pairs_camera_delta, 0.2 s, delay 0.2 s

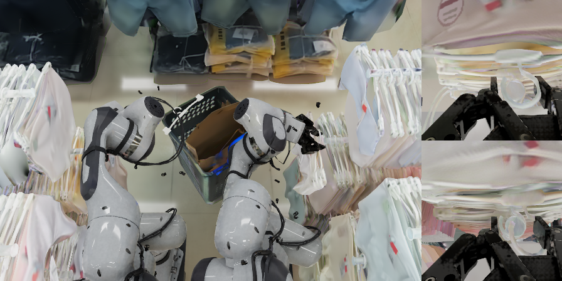R 361 0 1167, 81 26 53, -4 -88 48, 46. L -387 32 1156, -69 36 62, 3 88 -48, 47. Camera 1996, -1 -48 -88

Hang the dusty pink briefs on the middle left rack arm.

R: position x=+14 y=+1 z=+4 rotation rx=-0.1 ry=-0.1 rz=-0.1 grip=-40 | L: position x=-18 y=+1 z=+1 rotation rx=+0.1 ry=+0.1 rz=+0.1 grip=-40
